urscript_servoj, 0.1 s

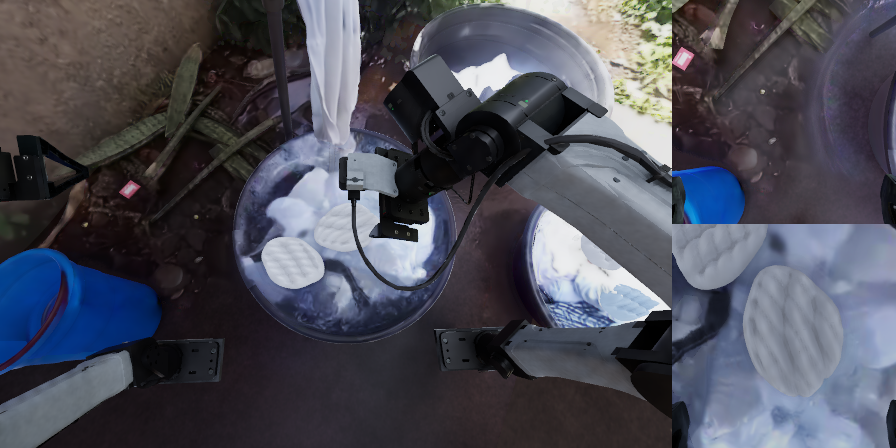R joints 36 95 92 -71 -17 -48, 254 -84 329, 2 39 -92, 100 -6 0, 98. L joints 12 77 98 -84 6 11, 273 373 434, 46 -1 -89, -1 -100 1, 98. Camera 90 -3 735, 32 -3 -95, -4 -100 2
servoj([0.6363, 1.6659, 1.6011, -1.2464, -0.3045, -0.8383]) # right
rq_move(2) # right
servoj([0.2043, 1.3458, 1.7102, -1.4739, 0.1023, 0.1910]) # left
rq_move(0) # left

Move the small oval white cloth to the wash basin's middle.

servoj([0.6397, 1.6490, 1.5904, -1.2465, -0.3213, -0.8386]) # right
rq_move(0) # right
